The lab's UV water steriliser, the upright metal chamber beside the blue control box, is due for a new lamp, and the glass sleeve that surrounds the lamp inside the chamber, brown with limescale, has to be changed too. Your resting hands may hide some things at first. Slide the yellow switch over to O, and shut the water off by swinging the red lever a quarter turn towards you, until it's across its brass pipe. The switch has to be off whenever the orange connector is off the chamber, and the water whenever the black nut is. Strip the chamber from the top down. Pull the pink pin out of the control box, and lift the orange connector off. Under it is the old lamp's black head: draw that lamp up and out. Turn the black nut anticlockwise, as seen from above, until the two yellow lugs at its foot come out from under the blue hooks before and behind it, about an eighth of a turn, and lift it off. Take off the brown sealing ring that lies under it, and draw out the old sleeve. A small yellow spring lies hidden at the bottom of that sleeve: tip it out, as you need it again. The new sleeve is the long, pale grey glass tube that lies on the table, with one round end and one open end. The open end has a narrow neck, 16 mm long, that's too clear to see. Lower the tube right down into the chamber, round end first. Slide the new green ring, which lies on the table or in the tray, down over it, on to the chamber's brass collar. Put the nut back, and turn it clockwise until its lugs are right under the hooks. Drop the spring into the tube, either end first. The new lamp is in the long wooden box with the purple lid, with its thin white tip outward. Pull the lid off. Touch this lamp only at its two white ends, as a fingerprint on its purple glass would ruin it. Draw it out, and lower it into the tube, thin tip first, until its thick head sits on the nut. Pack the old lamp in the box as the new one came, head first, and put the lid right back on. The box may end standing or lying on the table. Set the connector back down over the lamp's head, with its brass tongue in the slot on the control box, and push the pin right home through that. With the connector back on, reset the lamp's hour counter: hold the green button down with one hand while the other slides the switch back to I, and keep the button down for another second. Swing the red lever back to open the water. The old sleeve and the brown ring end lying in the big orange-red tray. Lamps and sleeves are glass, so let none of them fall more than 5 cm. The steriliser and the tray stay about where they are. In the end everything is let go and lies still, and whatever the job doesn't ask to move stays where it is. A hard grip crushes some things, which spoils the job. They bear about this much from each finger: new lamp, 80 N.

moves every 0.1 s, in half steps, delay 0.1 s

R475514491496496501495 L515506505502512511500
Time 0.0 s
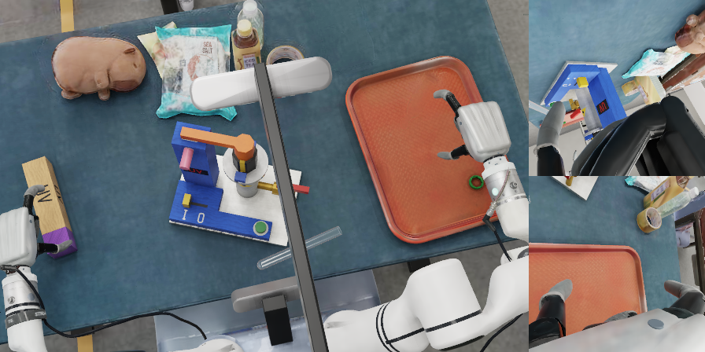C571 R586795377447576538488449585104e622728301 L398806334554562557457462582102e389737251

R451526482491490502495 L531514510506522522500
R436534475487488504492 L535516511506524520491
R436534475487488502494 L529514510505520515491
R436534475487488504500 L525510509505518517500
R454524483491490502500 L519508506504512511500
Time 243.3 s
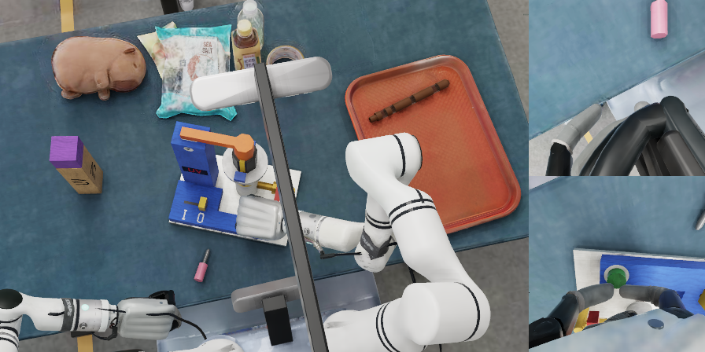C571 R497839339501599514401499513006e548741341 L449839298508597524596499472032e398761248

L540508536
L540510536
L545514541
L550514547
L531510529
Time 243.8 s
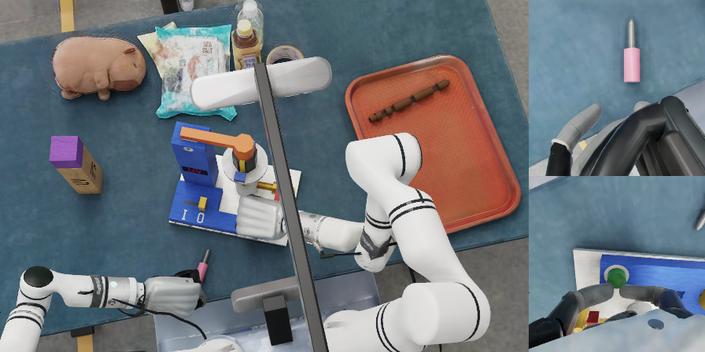C571 R497839339501599514401499513006e548741341 L459841307508597525596499472032e400765255

L521516518
L515524517
L517526518
L510514510
L505514505
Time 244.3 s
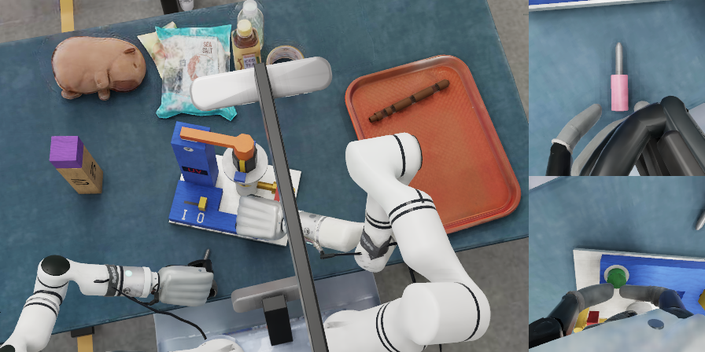C571 R497839339501599514401499513006e548741341 L464846312508597525596499472032e403769261

L501516504
L504516503
L504514503
L504514503
L504512503
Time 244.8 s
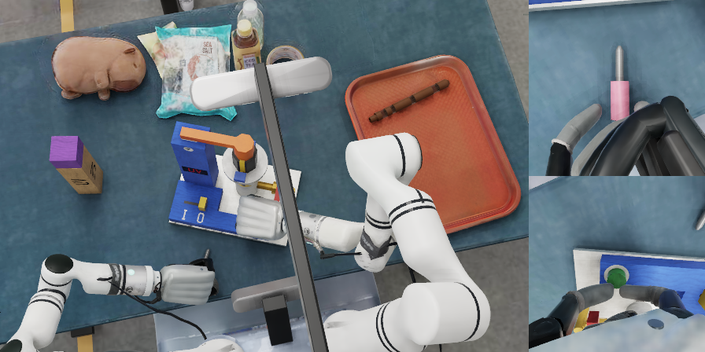C571 R497839339501599514401499513006e548741341 L464849314508596525596499472032e405771263

L504510501500502502484
L504510501500502502484
L504506501500500500474
L502502500500500500483
L502500500500500500488
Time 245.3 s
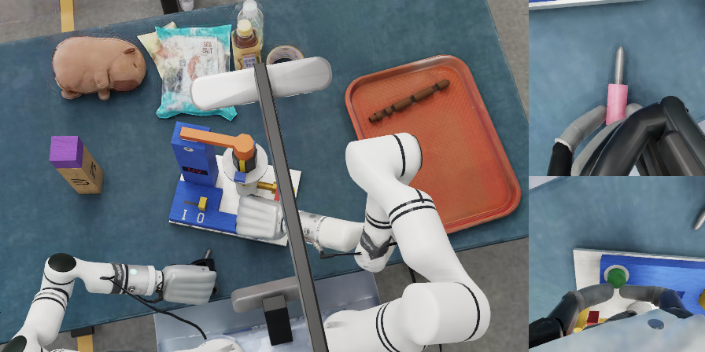C571 R497839339501599514401499513006e548741341 L464851314507597525596500472017e405771264

L500500500500500500488
L500502500500500500488
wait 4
L500474502
L500448502
L496418522505498495490
L492404541506496491490
L490400553506496489490
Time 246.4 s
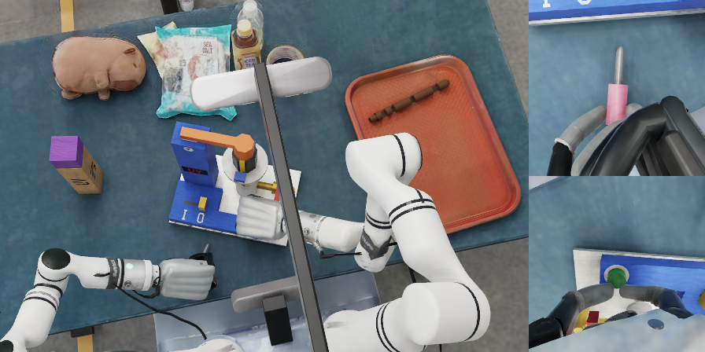C571 R497839339501599514401499513006e548741341 L464838318510596525596497474017e401766263

L490400553508496489490
L490400553508496489490
L490400553508496489490
L491400555506496489490
L491400555506496489490
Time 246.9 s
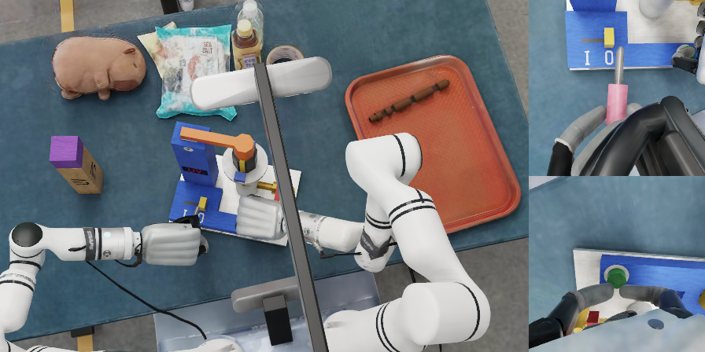C571 R497839339501599514401499513006e548741341 L461816330517594531597490477017e397759266

L491402555508496491490
L490406553508496491490
L496426552505498493490
L500448553503498495490
L502474533
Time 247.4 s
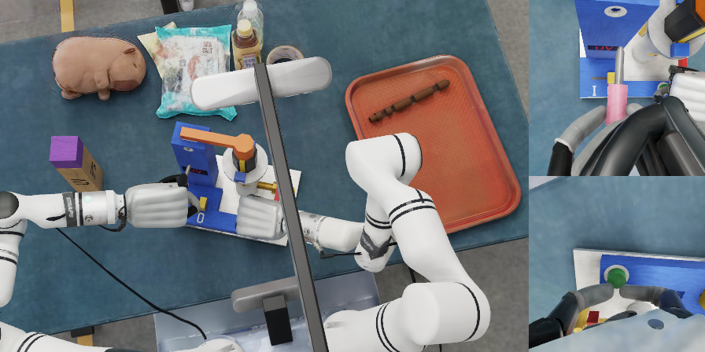C571 R497839339501599514401499513006e548741341 L460794345523591535597483480017e395752273

L500488510
hold
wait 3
L501498506500496498490
L502498513499492496490
L504500513499492496490
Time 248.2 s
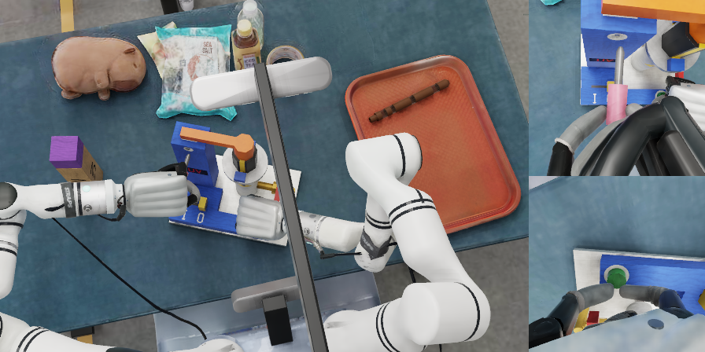C571 R497839339501599514401499513006e548741341 L460792347523590536597482482016e396751275

L504500513
L504500513
L504498513
L506498513
L505498515
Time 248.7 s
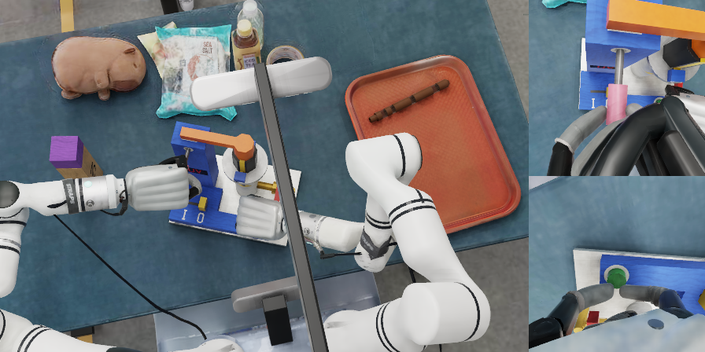C571 R497839339501599514401499513006e548741341 L460792350523590536597481484016e397752277

L506500513
L504500513
L506500513
L506500513
L504500513
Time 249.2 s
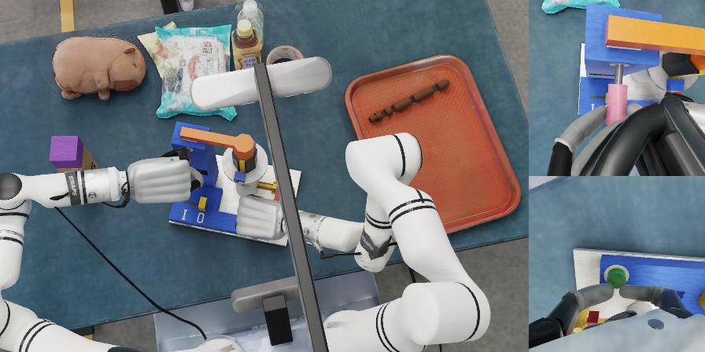C571 R497839339501599514401499513006e548741341 L461792353524590536597481485016e398752280

L504500513
L506500513
L504500513
L504500511
L503500507
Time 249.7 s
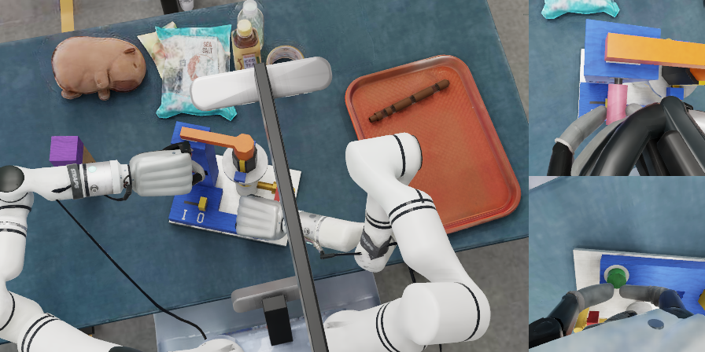C571 R497839339501599514401499513006e548741341 L461792356524590536597481484016e399752283

L504500503
hold
hold
L501500506
L500498510
L498498508
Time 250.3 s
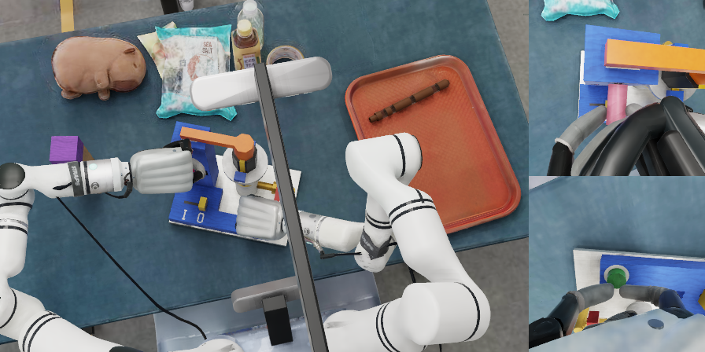C571 R497839339501599514401499513006e548741341 L462792357524590536597481484016e400751284

L499500504
L499500504500498500526
L499500504500498500526
L499500504500498500519
L500500500500500500505
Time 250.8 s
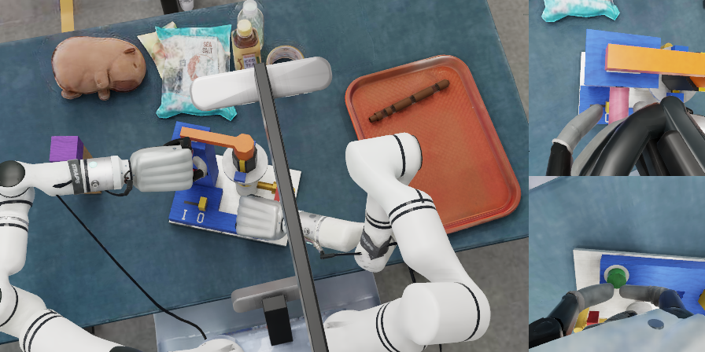C571 R497839339501599514401499513005e548741341 L462792358524590536597481484030e400751284

hold
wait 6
L494492476502500500500
L491486453504498501500
L501516455513494507500
L514550470522490511500
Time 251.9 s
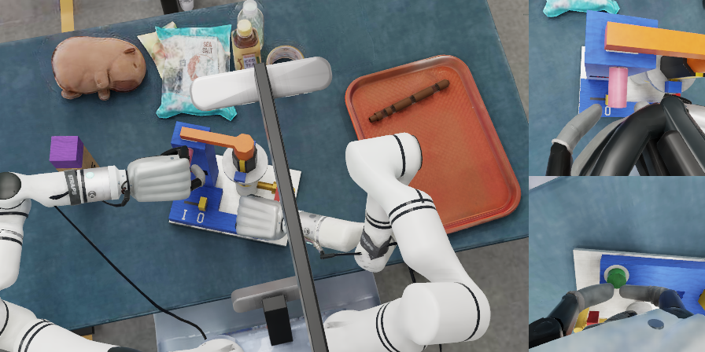C571 R497839339501599514401499513005e548741341 L461791352522589539597482485031e397752278

L519556475520492510500
L518558483516492509500
L516564493516490509500
L515574495516488511500
L509544496509492506500
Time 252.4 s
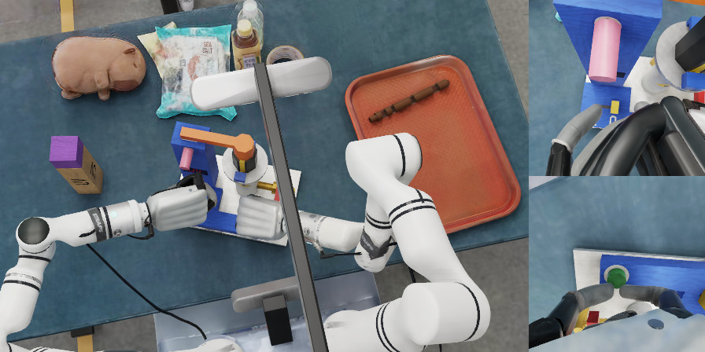C571 R497839339501599514401499513005e548741341 L465806349510582556599494491031e398761264

L504544503499492504500
L500558512497490505500
L500576512495490507500
L500550508497494504500
L503550507485494501500
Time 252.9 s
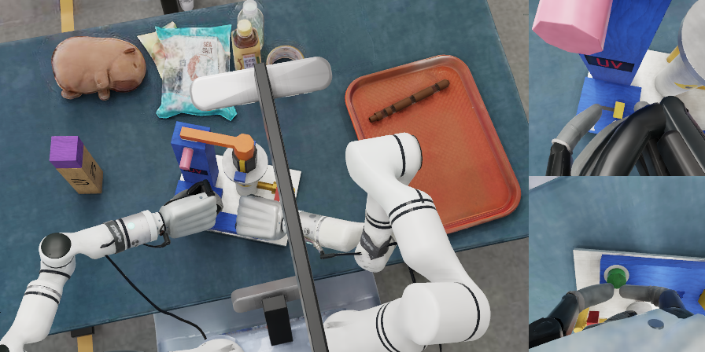C571 R497839339501599514401499513005e548741341 L465820350501582557600500499031e402768262

L505558507474494499500
L505550507477496502500
L505540503484498501500
L506536501488498500500
L504534499488498500500
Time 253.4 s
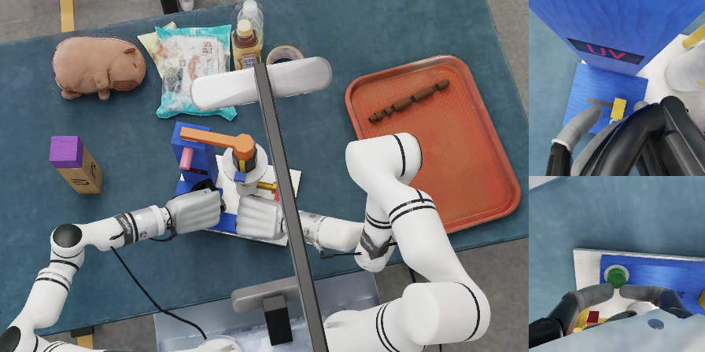C571 R497839339501599514401499513005e548741341 L465832351499591542600500503031e405769269

L504528499490500500500
L504516501
L502512498
L502512498
L502516498
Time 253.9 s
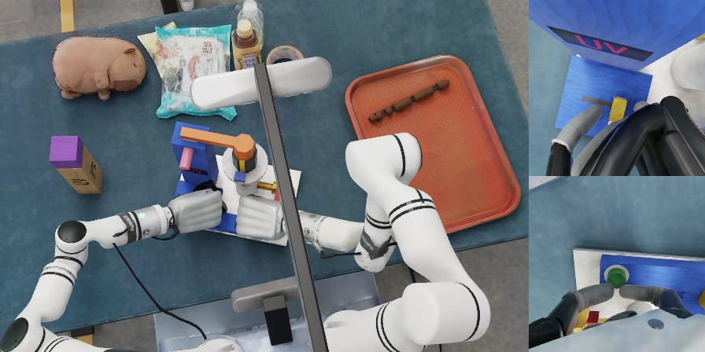C571 R497839339501599514401499513005e548741341 L466837351498593537600500504031e407771272

L504514501
L504514501
L502512500
L502508500
hold
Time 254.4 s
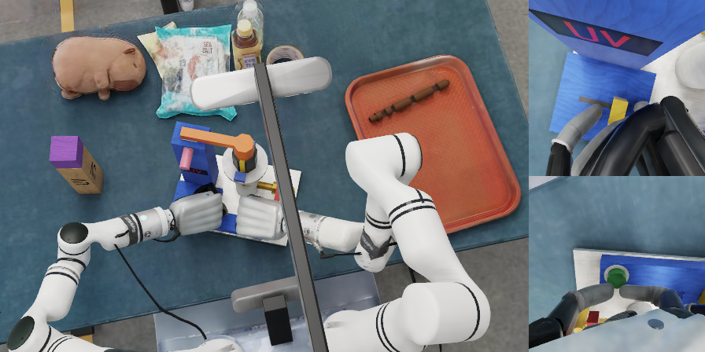C571 R497839339501599514401499513005e548741341 L466841351498593537600500504031e409772272

hold
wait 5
R500506500
R500512500
R502514498
R502514498
